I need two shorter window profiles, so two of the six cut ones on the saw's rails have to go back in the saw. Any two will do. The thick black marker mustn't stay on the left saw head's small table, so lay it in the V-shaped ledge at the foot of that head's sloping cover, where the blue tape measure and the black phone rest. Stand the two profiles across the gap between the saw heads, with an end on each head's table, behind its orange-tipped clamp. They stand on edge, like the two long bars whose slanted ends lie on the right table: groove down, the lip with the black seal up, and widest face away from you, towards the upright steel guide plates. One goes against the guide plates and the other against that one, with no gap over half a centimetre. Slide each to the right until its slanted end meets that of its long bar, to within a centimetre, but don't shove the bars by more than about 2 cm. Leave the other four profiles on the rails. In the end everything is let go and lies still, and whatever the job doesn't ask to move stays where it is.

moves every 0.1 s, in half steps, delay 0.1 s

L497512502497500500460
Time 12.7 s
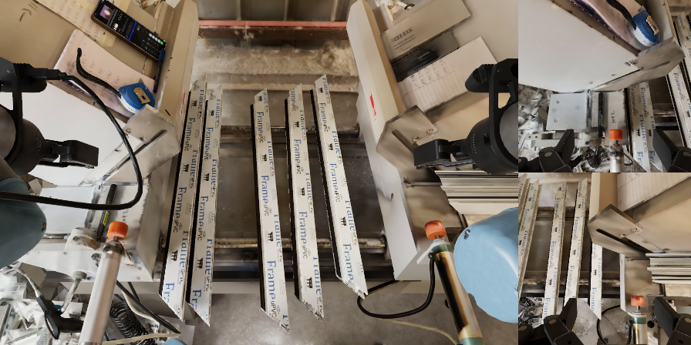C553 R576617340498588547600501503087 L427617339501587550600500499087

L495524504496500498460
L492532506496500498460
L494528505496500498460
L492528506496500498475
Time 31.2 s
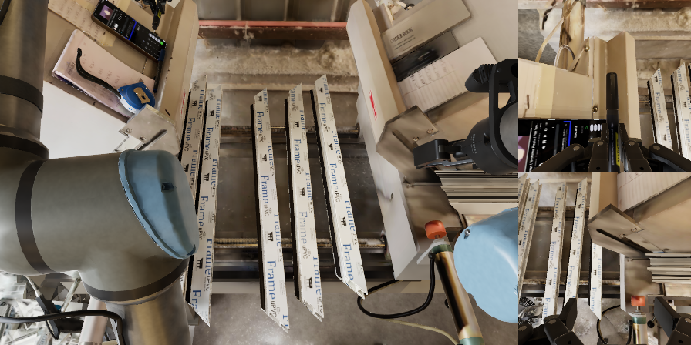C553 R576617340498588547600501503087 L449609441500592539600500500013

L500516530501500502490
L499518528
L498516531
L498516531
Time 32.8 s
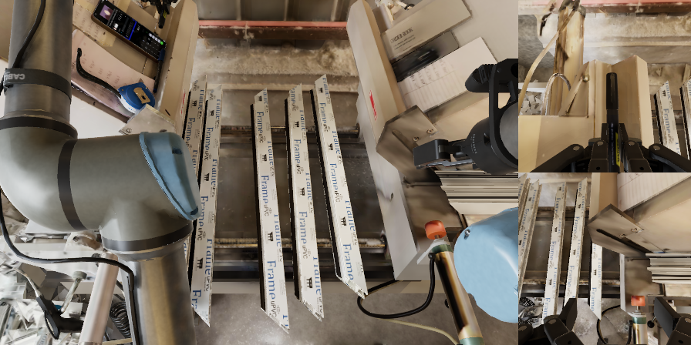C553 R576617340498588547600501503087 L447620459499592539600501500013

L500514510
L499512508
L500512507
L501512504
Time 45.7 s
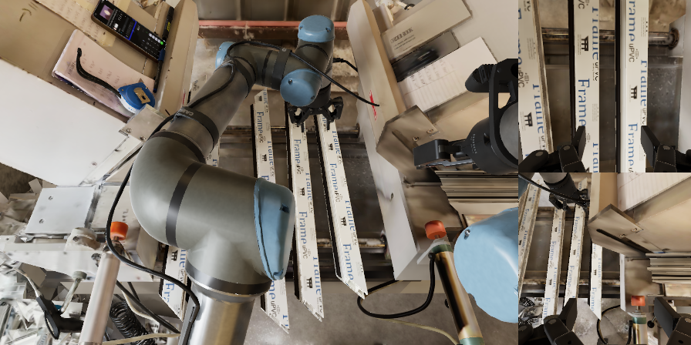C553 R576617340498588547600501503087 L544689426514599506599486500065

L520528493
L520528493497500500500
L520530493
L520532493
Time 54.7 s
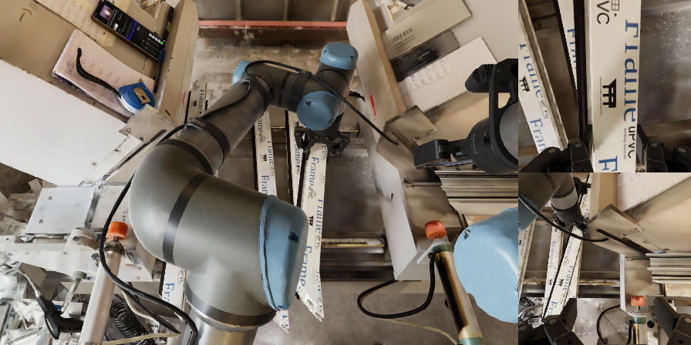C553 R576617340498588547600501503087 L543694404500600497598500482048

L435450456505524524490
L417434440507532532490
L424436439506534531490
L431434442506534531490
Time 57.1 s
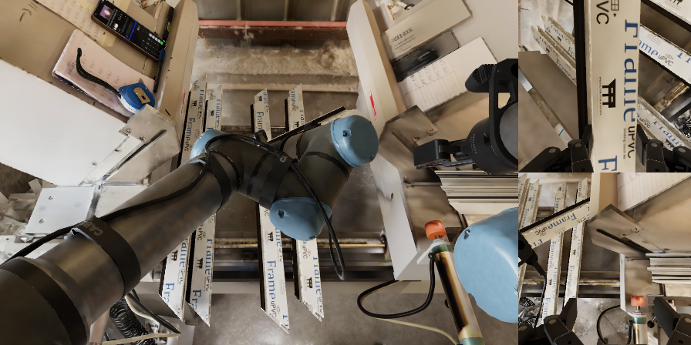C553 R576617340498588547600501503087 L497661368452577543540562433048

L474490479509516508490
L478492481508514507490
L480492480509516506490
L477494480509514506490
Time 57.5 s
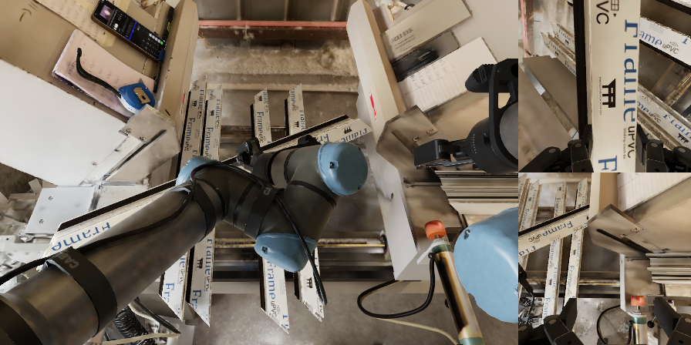C553 R576617340498588547600501503087 L492659364454572551531567433048

L475496476509516506490
L476496478509516506490
L476496478509514506490
L479496478511514504490
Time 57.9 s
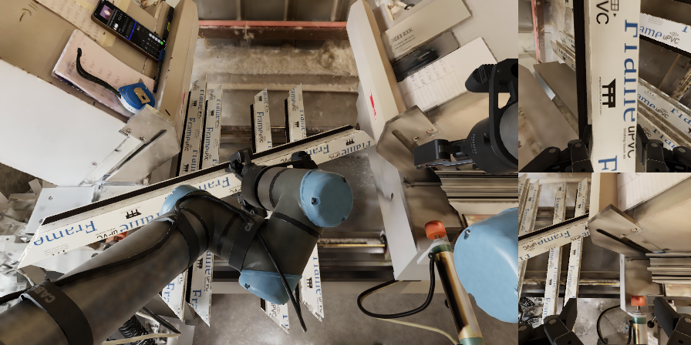C553 R576617340498588547600501503087 L488659360457567560522572434048

L479496476511514504490
L479498476511516504490
L478498474511516504490
L480498477510514503490
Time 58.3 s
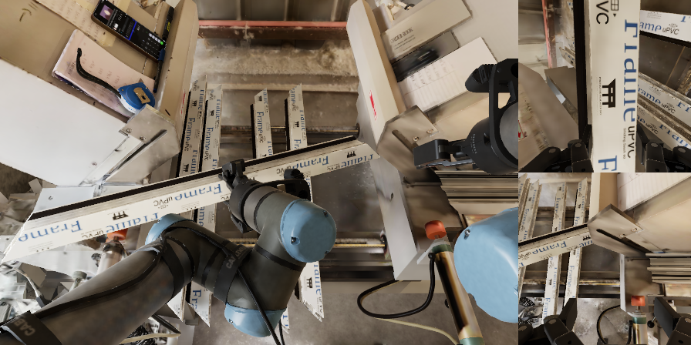C553 R576617340498588547600501503087 L485659356461562568514577438048

L484498475511516502490
L486498475514518502490
L486498471515520504490
L489498476514516502490
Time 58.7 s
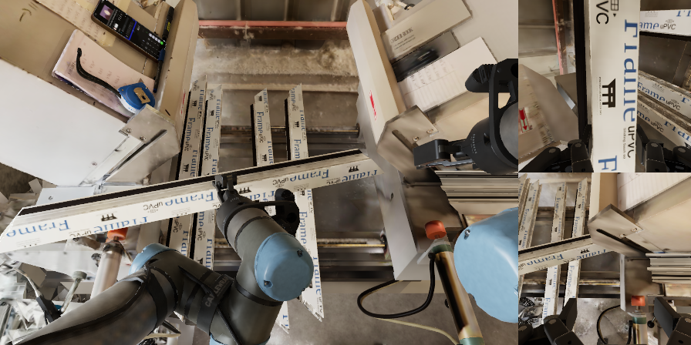C553 R576617340498588547600501503087 L482659351468556577506582443048

L497496480518520501490
L506494481526528501490
L517496492526526501490
L525498506522520499490
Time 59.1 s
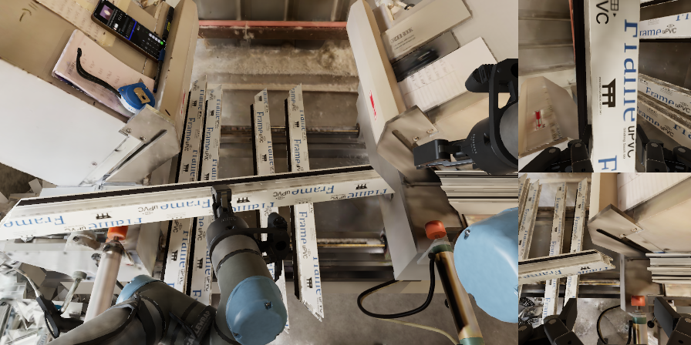C553 R576617340498588547600501503087 L483657348481544588498589455048

L530500517518514497490
L529502516516516498490
L518502511509510498490
L517504512507506500490
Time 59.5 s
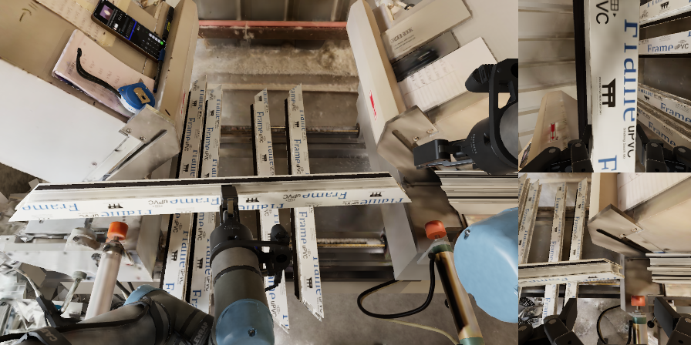C553 R576617340498588547600501503087 L488658351489535593496593464048

L520506513507502500490
L526508518509504498490
L527508520509506498490
L527508520509506498490
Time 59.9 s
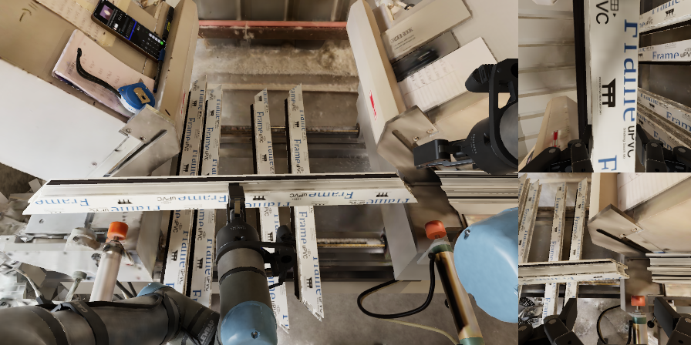C553 R576617340498588547600501503087 L492659353492531595496595469048

L527510520509506498490
L524508515508504497490
L521510514508504497490
L522512516506502498490
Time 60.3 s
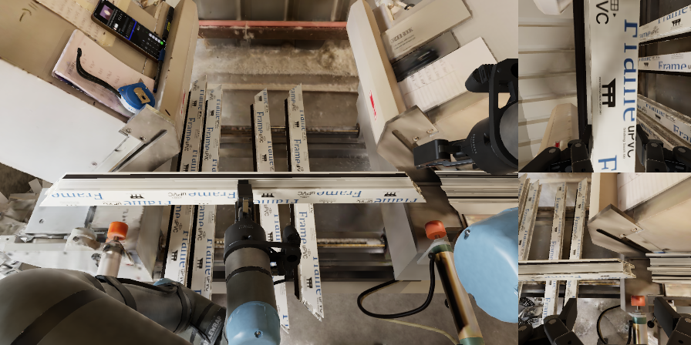C553 R576617340498588547600501503087 L496660356495526596497596474048

L525516516507502500490
L525516516507502500490
L524516515507502500490
L520512513
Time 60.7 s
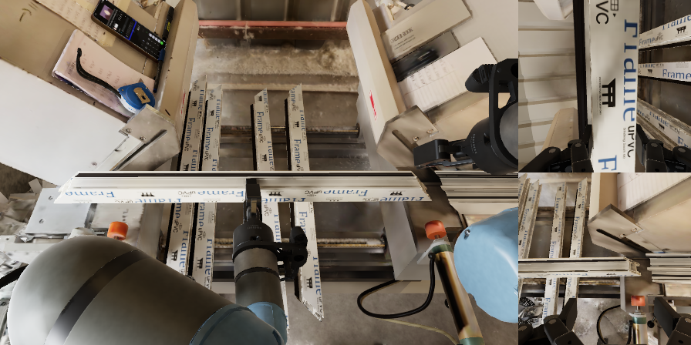C553 R576617340498588547600501503087 L500663360496522597497597478048

L518512511504502499490
L517512510506502498490
L517514510506502498490
L516512508
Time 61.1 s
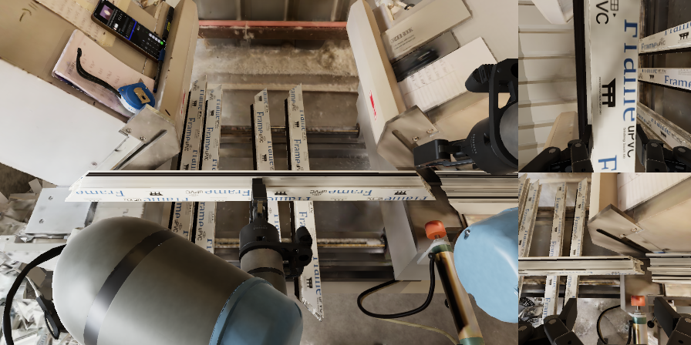C553 R576617340498588547600501503087 L503666361497519598498598481048

L513512508502502499490
L513510508504502499490
L512508509
L509506506
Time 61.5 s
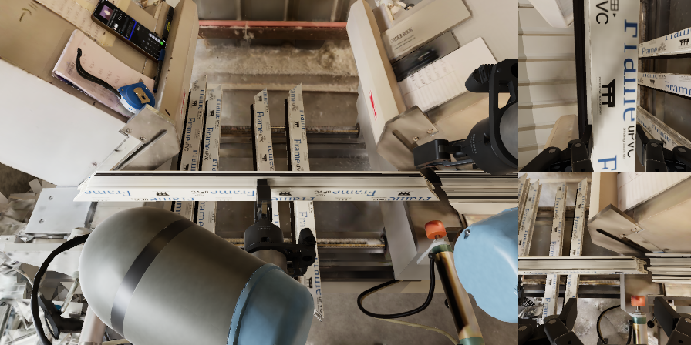C553 R576617340498588547600501503087 L506668363498517599498599483048

L508506504
L508508504502500499490
L506506505
L508506504503502498490
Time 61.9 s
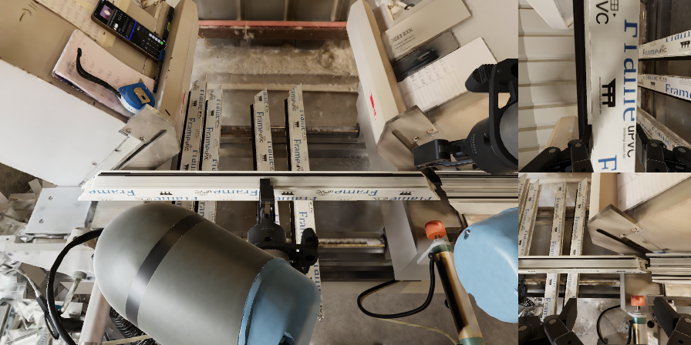C553 R576617340498588547600501503087 L507669364498516599498599484048

L507504502
L508506504
L505504504
L505504504503500500490
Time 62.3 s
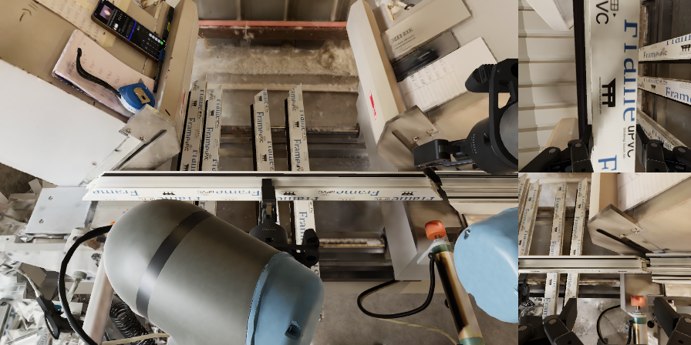C553 R576617340498588547600501503087 L508670364499515599499599485048

L504504502
L504504502
L504502502
L504502502
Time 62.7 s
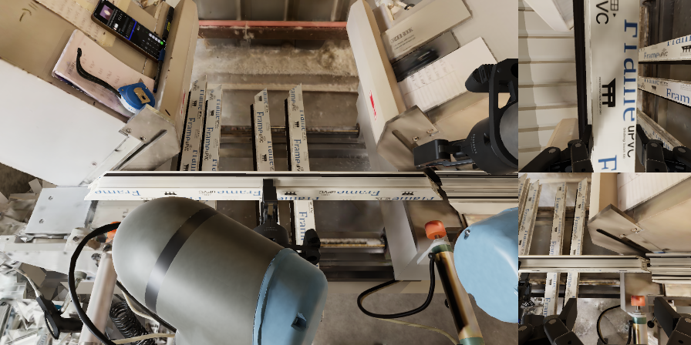C553 R576617340498588547600501503087 L509670365499514599499599486048

L504504502
L504504502502500499490
L504504502
L504502502
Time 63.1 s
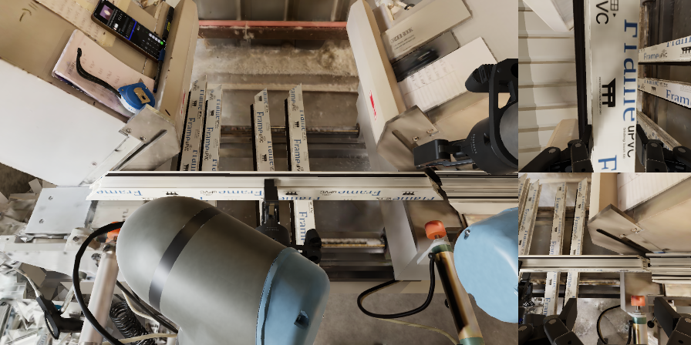C553 R576617340498588547600501503087 L509671365499513599499599487048

L506504501
L504502502
L503502500
hold
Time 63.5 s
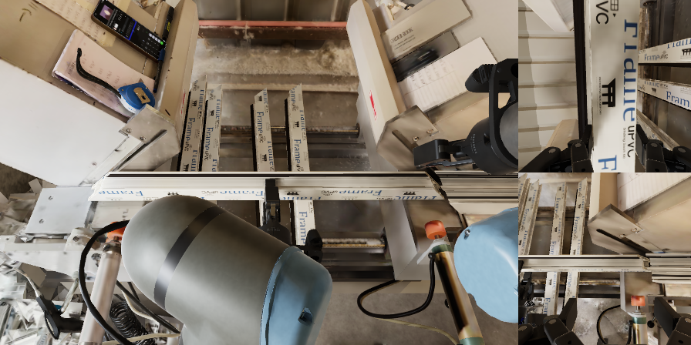C553 R576617340498588547600501503087 L510671365499513599499599487048

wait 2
L503502500
L504502502
L507502502
L506502501
L506502501
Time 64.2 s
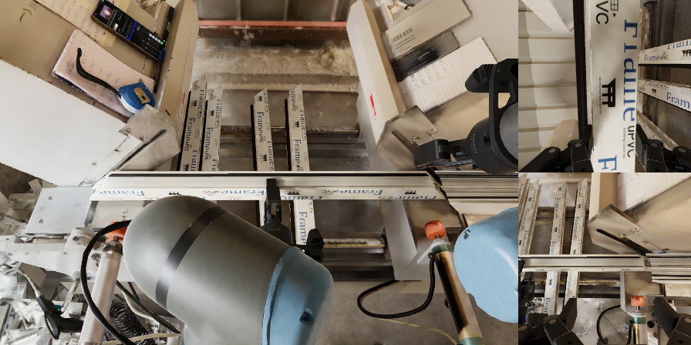C553 R576617340498588547600501503087 L511671366499513599499599487048

L506502501
L506502501
L506504501
L504504502
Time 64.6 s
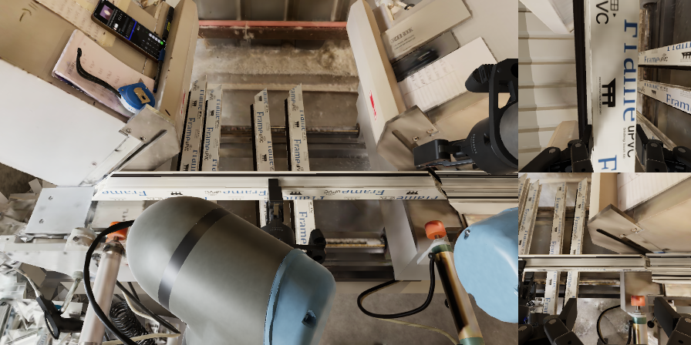C553 R576617340498588547600501503087 L511672366499513599499599487048

L506502501
L506502501
L506502501
L504502502
